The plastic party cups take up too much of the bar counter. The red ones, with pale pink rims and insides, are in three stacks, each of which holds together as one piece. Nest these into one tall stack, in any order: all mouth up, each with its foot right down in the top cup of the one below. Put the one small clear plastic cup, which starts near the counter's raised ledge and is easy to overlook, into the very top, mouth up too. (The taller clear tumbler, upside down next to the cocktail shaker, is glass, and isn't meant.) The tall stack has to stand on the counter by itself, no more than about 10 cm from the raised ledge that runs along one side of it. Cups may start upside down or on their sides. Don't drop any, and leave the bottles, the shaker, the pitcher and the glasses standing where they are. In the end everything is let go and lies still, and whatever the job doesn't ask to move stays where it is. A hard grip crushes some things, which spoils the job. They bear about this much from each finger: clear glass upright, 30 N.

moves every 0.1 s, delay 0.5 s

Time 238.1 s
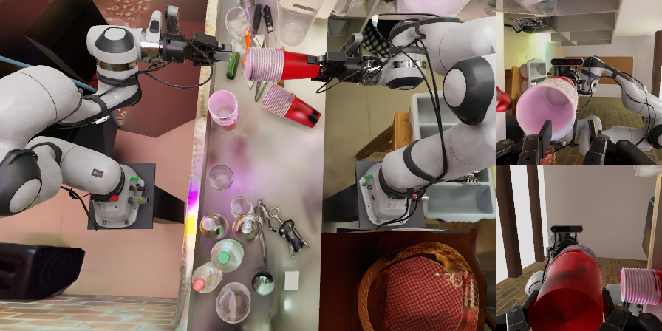C578 R537745378402483500483598499072e617653321 L490726375598518500518402501045e380652283

L523506516
L515504514
L512502511
L511501510
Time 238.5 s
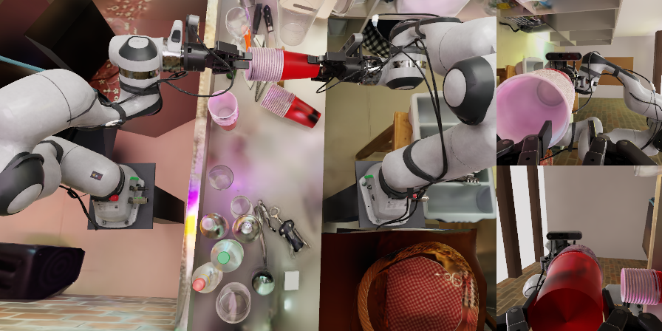C578 R537745378402483500483598499072e617653321 L502727371598518501518402500045e383652286

L510500510
L510502508500499498460
L508503506500500499460
L506503503500500500460
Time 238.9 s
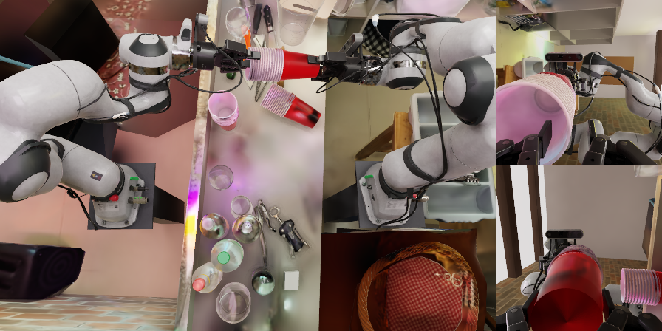C578 R537745378402483500483598500072e617653321 L506729373598518500518402501045e385651291

L503501502500500500471
L500498500500500500487
R499499499 L500495498500500499491
R498498498 L500494497499500499491
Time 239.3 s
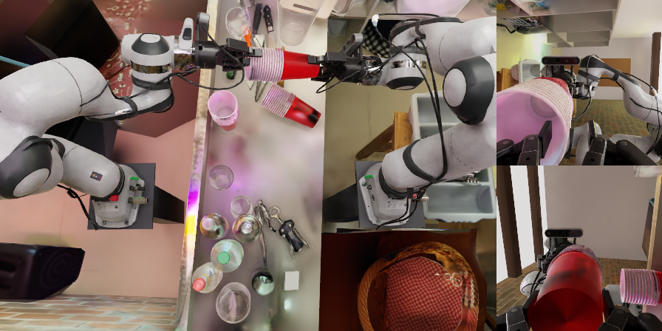C578 R537746378401483500483599500072e617653321 L508728375599515501515401500029e386651294

R498498498 L500494497499500499491
R498498498 L500494497
R498498498 L500494497
R498498498 L500494497
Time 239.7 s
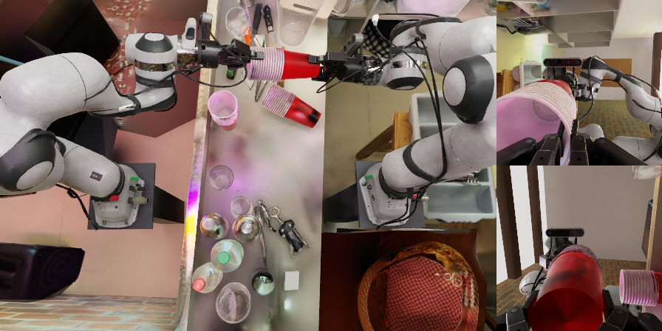C578 R538746378401483501483599499072e617653321 L509730376599516502516401500010e387651296

R498498498 L500495497
R499499498 L500495497
R499499498 L500496497
R499500498 L500496497
R499500498 L500497497
R499500498 L500497497
R499501498 L500498498
L500498498
L500498498
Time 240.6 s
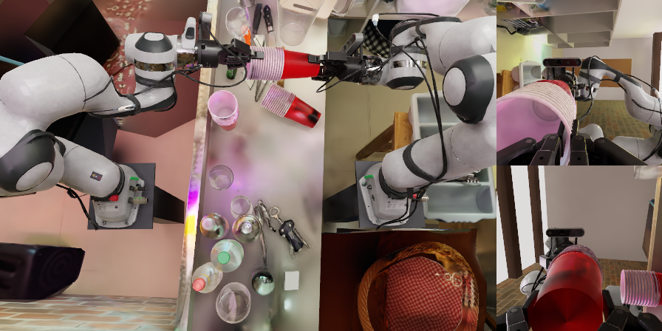C578 R538745378402482500482598500072e617653321 L509729376599516502516401499010e387651296

L501499498
L501499499
hold
hold
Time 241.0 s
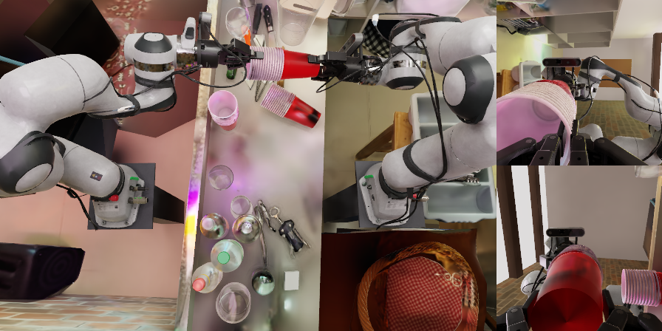C578 R537745378402482500482598499072e617653321 L509729376599516502516401500010e387651295

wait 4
R501501500501500499517
R502502500501500499517
R509503500501500499517 L497498499
R517504501500500499511 L492500501
R533509504501500497500 L481501503503500502491
R546514505502500494500 L473500504504499503491
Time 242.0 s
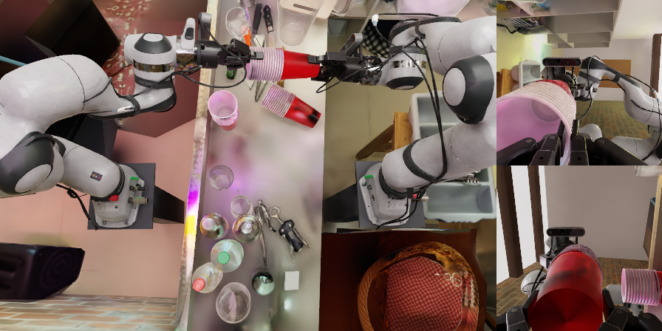C578 R537745378402482500482598499072e617653321 L509729376599516502516401501010e387651295

R549522503507498487500 L463493503504499508491
R545527501512496480500 L455487502505499514491
R529530496518492472500 L453478498505499522491
R515527491523489467500 L454473496506498529491
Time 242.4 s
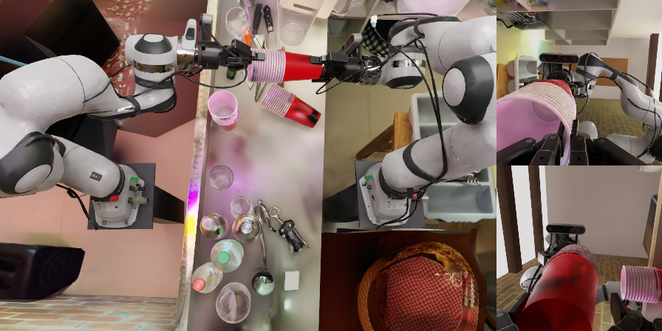C578 R537745376402483496482598501089e617653321 L510728374599514500514401504009e387651294

R506522488527486464500 L457473494506496537491
R501519484528485463500 L462472496507496541491
R501519483528485462500 L470474499508495543491
R502520483527487462500 L476477505508495542491
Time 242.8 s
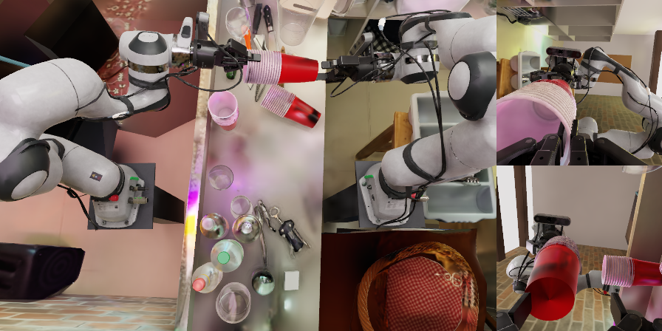C578 R549754375401501488499599511089e620652318 L505724372598520496520402505009e383652287

R505523482527488462500 L482483509507496541491
R507527481527489462500 L486488514506498539491
R510529480527489462500 L490493517506499540491
R511530481527489462500 L493495518505499540491
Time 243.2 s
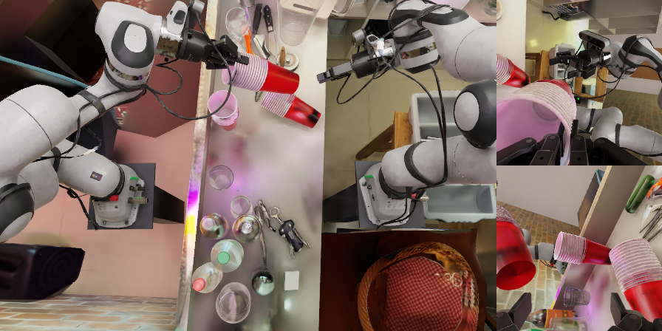C578 R548763372412542476530586542089e619651304 L496714362584554493554416504009e377656271

R514533483525490465500 L498500519504500539491
R515536486524492467500 L503502521503501537491
R519540489520494473500 L504507523503502533491
R521543492516497478500 L503511525502502530491
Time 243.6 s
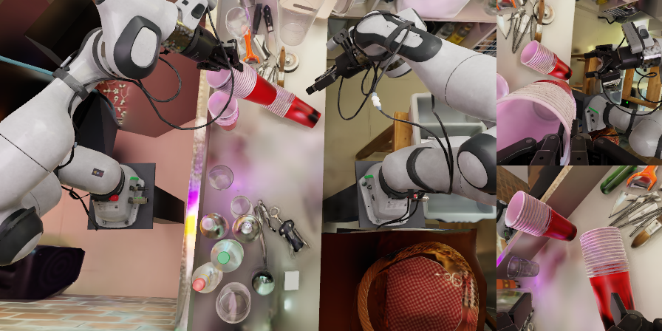C578 R546770368436574479546558567089e618651289 L493709356560580495580440503009e380659264

R522537496510500485500 L500514527502502522491
R522532501506503489500 L497516529502502516491
R519523505502505494500 L495514531502502508491
R517516507499506496500 L492511532503502504491
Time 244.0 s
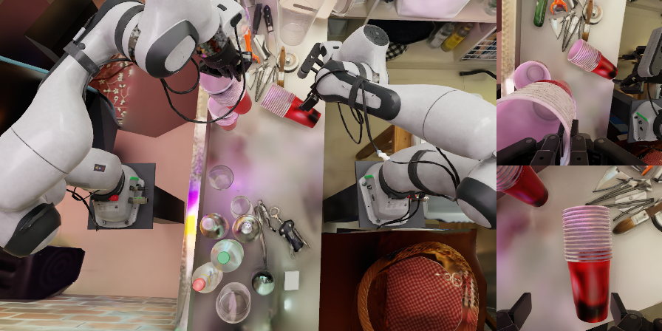C578 R545779362470595495547519586089e615654279 L492711350523597498597477502009e389657269

R515511507498507498500 L493505532504502502491
R514508507498507498500 L493502531505502501491
R513507507498507499500 L493501530505502501491
R513506506498507499500 L494501530505502501491
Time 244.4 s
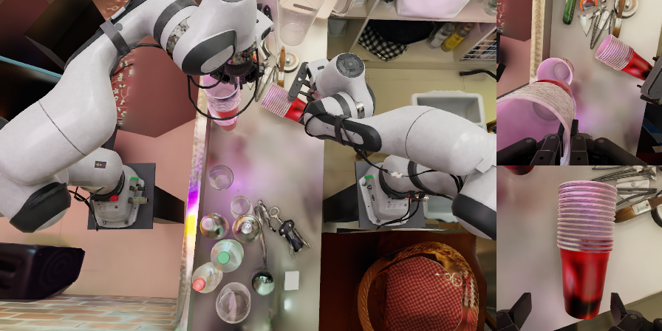C578 R546789359486599507542499591089e612654277 L492717348499600496600501502009e396654280

R512506505499506499500 L494501530505502501491
R509505503499504499500 L494501530505502501491
R505503501 L496501527505503500491
R502501500 L500501520503503499491
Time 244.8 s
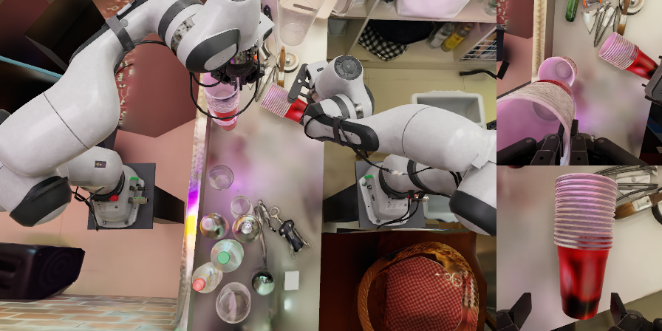C578 R547790359487599507542499591089e611654278 L492718348498600495600502502009e396654282

L502500511502503499491
L502500504
L502499499
L501498498
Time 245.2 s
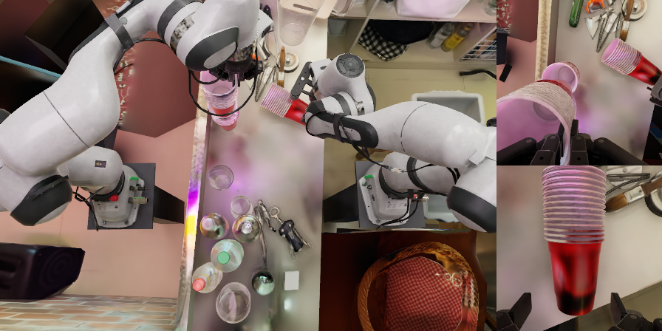C578 R550791361488599506547500588089e610654279 L490719352497600498600503503009e396654283

L500498498
L500498499
L499497499e498499502
L499497499
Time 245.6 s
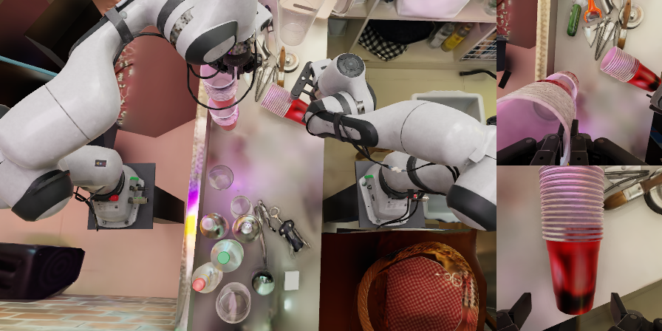C578 R550791361488599506547500588089e610654280 L491719356498600500600502501009e397653285

L499498499
hold
hold
hold
hold
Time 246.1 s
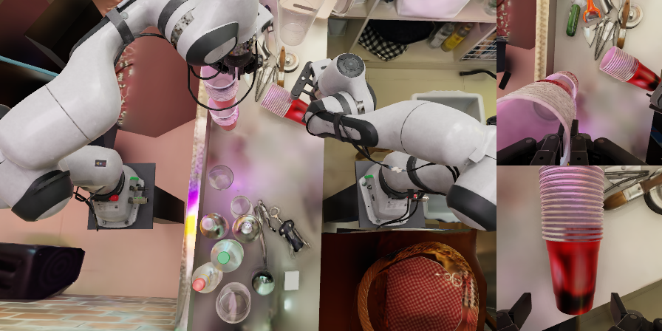C578 R550791361488599506547500588089e610654280 L491719356497600500600503500009e397653285

L500502499
L500502499
L500503499
L500503499
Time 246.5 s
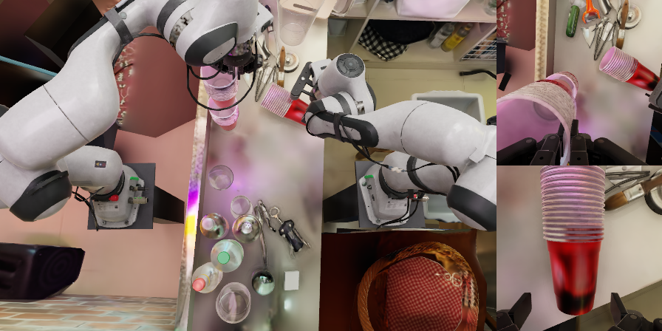C578 R550791361488599506547500588089e610654280 L491718356498600501600502500009e396653284

L500503500
L500502500
hold
hold
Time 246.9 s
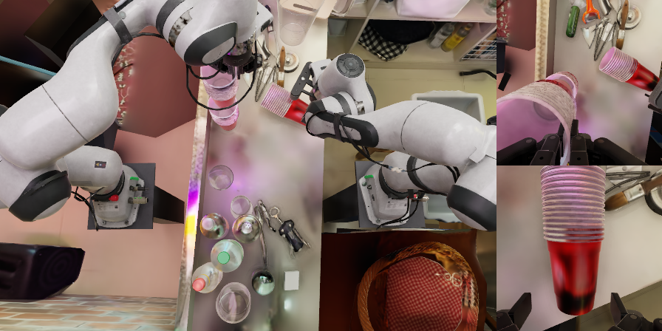C578 R550791361488599506547500588089e610654280 L491718356498600501600502500009e396653285

hold
hold
hold
R499503501 L499500500
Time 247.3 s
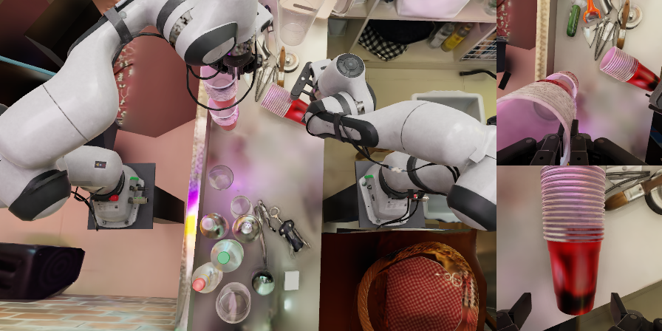C578 R550791360488599506547500588089e610654280 L491719356498600500600502501009e396653285

R498507501 L498501499
R496517502 L496503499499500500491
R493528502499499500500 L494505498
R491536501 L493514498
R490541501496499500500 L493522498
R489542501495500500500 L495536499
R488541500495501501500 L497547499
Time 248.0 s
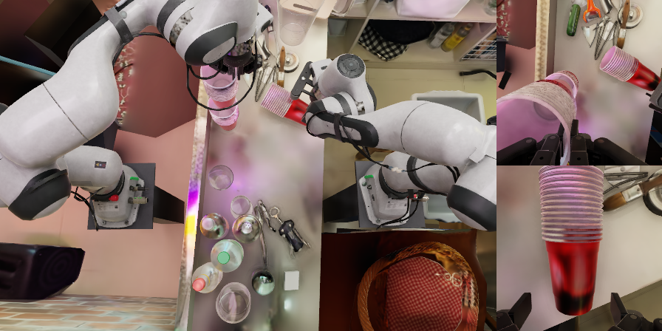C578 R550792361488599508547499588089e609653282 L491719356498600500600502500009e396653285

R486539500495502501500 L498553498
R484536499495502502500 L499555497
R483529498495502503500 L500548497
R483523497494503505500 L502540497
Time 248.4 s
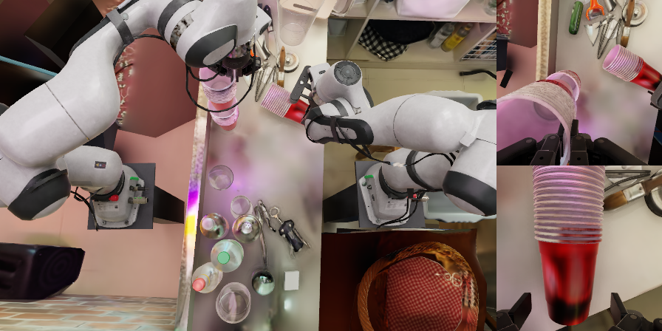C578 R551798362489599510545496589089e607653289 L489723356496600499600504501009e396653285

R485515498494503505500 L502528497498501498491
R486509500495502504500 L502519498498500498491
R487504502496502503500 L502511499
R488502503497502502500 L502506499
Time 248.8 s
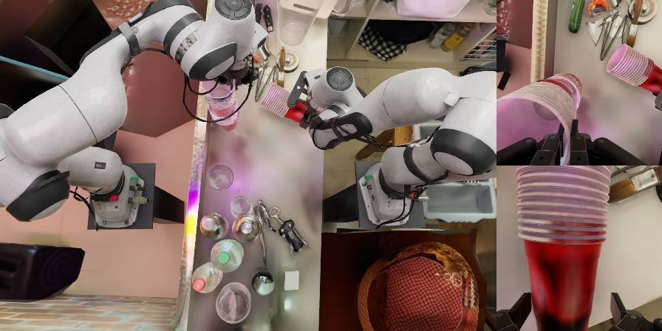C578 R551808363492599511544494590089e603652305 L488738356496600500600504501009e396653285

R489502502498502502500 L502506499
R490503502497502502500 L502505498
R492503501497502502500 L502505498
R494504500497501502500 L502505498
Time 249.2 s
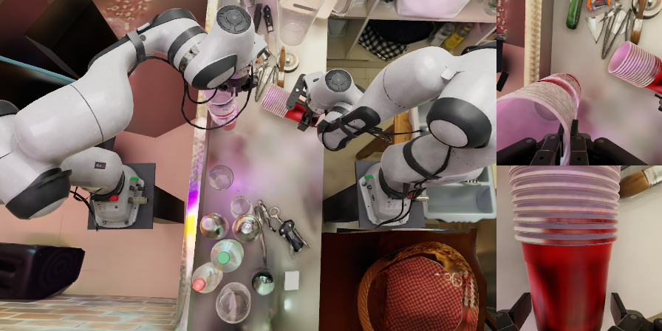C578 R550812362490599508545497589089e604653316 L488746356496600500600504500009e396653286

R496503500 L502505498
R498502499 L501505498
L500504499
L499504498
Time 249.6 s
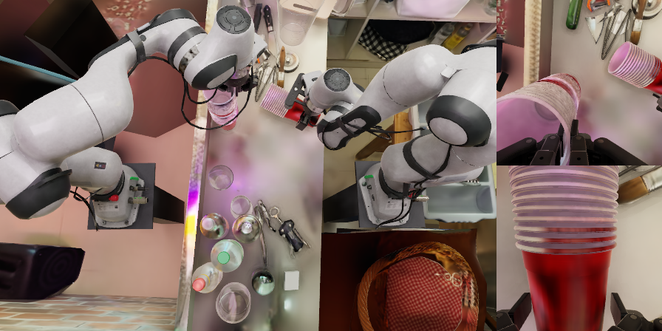C578 R548812363489599508545498589089e604654317 L488746356496600500600504500009e396653286

R501498500 L499504498
R502498501 L499504498
R502498501 L499504498
R503498502 L499504498
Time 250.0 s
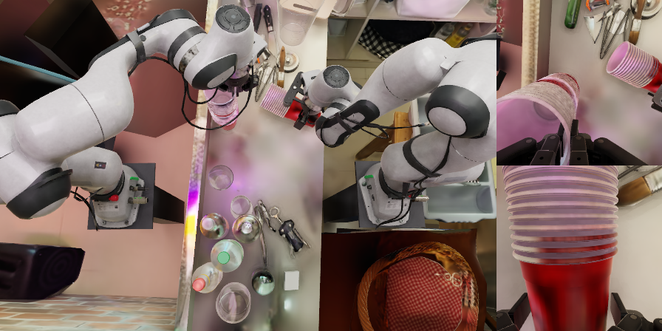C578 R546813363488599505547501588089e604654321 L489746356498600499600502501009e396653286

R503498501 L499504498
R503498501 L499504498
R503498501 L499504498
R503499501 L499504498
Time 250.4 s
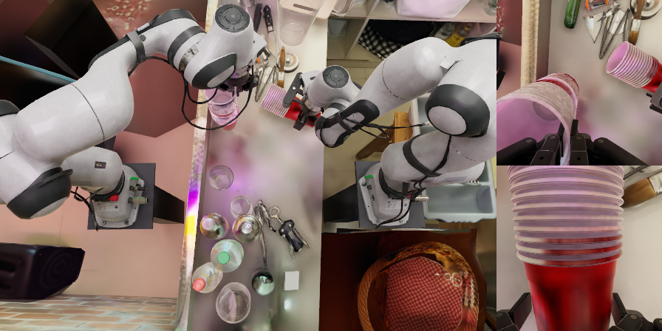C578 R546813362488599505546501589089e604654321 L489747356498600499600502501009e396653286

R503499501 L499504498
R503500501501500499461 L498503498499501500525
R503501501501500499461 L498502498499501500525
R503501500501500499461 L498497498499501500525
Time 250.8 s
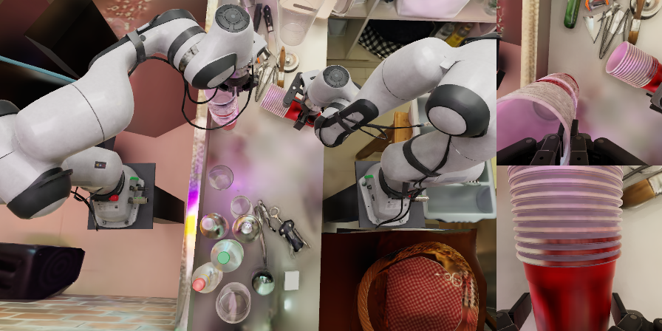C578 R546813362487599505546502589089e604654321 L489747356498600499600502501009e397653286

R503502498500500499471 L498490499500501500515
R500496497500501499471 L499472502
R500490497500501499471 L499457502
R501471497 L499441505501501495511
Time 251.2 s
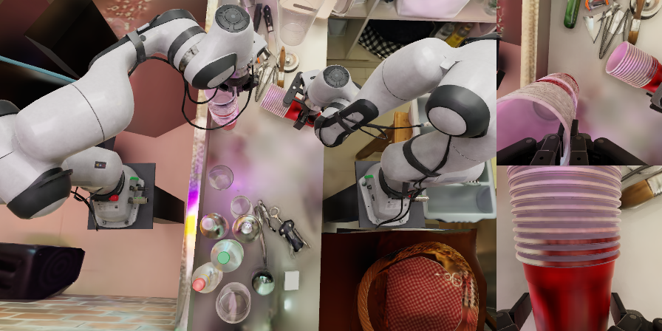C578 R546812363487599505546501589084e604654321 L489747356498600499600502501014e397653286

R504453500 L499430508502501491511
R507433504502496499490e510498372 L500427514503501481511
R504414507504493500490e522506361 L501428515504501474500
R502398510505488504490 L503429517505501465500
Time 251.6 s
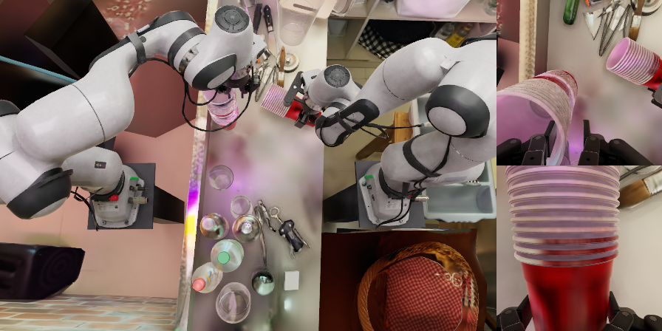C578 R546812363487599505547502588079e604654317 L490746355499600497600502502034e396653285

R504392510505485507490 L504432520506500460500
R500395508503482511490 L503438520506500458500
R495400508502480515490 L502443519505500459500
R480409508501479520490 L502449515505500462500
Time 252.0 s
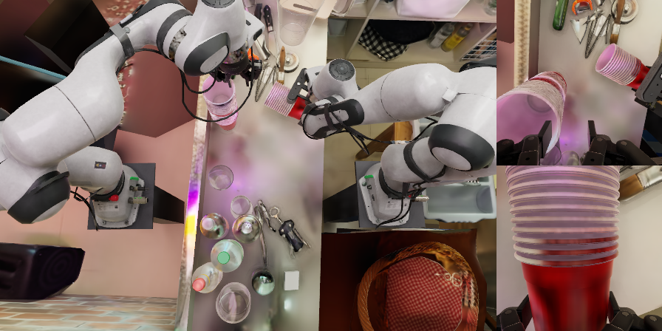C578 R550802363489599502546503589079e605654297 L493729359515599496599485502045e393654281

R467415509501477524490 L503452512504500465500
R452425509501478527490 L502462506504501473500
R443432509501478529490 L501469501503502481500
R449450507500483524490 L500478495502502489500
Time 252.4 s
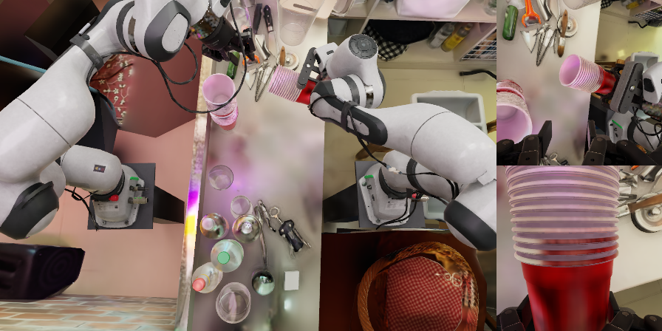C578 R552775367483598506534500594079e612657269 L497713366551586498586449502045e387655275

R457466505499487519490 L500482492502502494500
R471483504497491511490 L500485490502503497500
R480492505496495507490 L499486490502503498500
R485496507496497504490 L499487490502503498500
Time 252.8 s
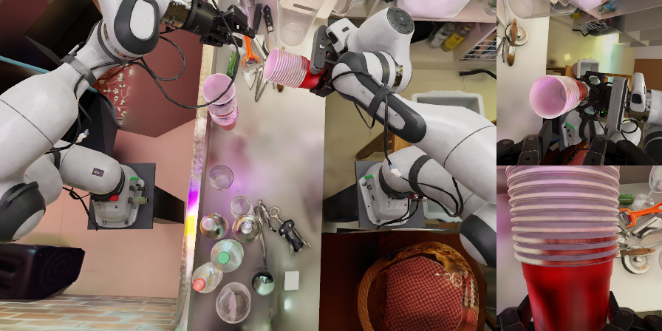C578 R545751370461592506514499599079e621661261 L499702373577563501563423503045e381655273

R487496507496498503490 L499487490502503498500
R488496507497498503490 L499488491502502498500
R488496506497498503490 L498492493
R490497506497498503490 L498496495
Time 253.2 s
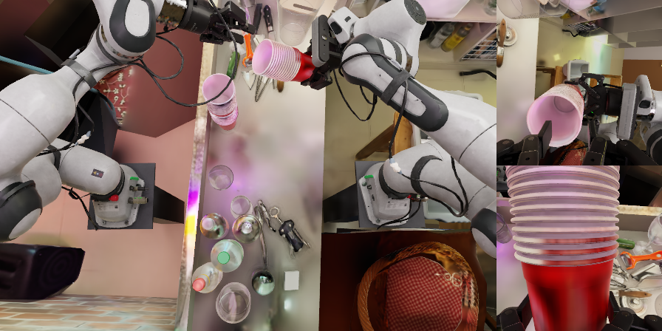C578 R536741370446584504502497600079e626660263 L499700374581559501559419503045e380655274

R493500504497499502490 L498501497
R496502502 L499503499
R498503500 L500503500
R500501498 L500502501
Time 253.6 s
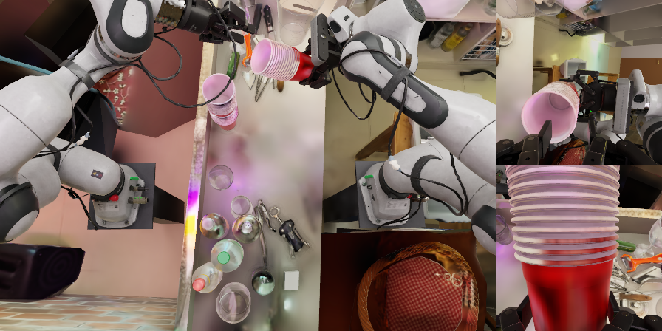C578 R535740371445583503501497600079e625659265 L499697372582558501558418501045e379655273

R501499497
R502498497
R502498497
R502498497
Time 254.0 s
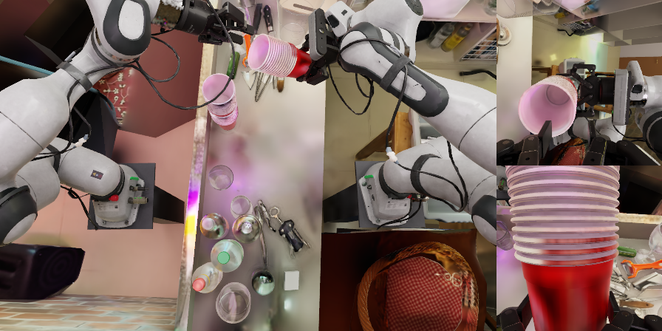C578 R532740373443582500500500600079e625657269 L499696371582557501557418500045e378656272

R503498498
R503498498
R503498498
R503499498
R503500498
R503502498
R503503499
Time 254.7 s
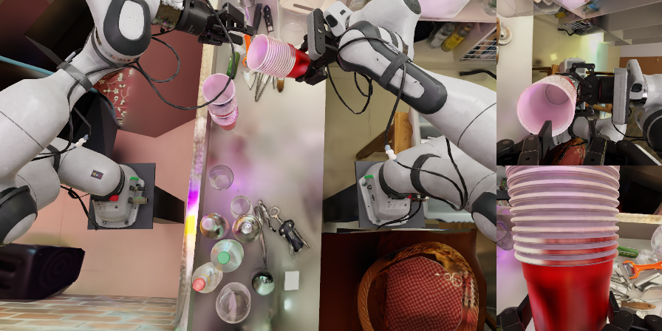C578 R532740372443582499500500600079e625657270 L499697371582557500557418500045e378656272

R502503499
R501502500
hold
hold
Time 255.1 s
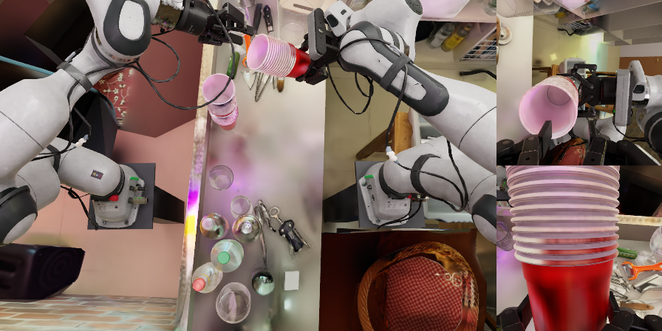C578 R532739372442582500499500600079e625657269 L499697371582557500557418500045e378656272

hold
hold
L509504499
L516508498501499500500
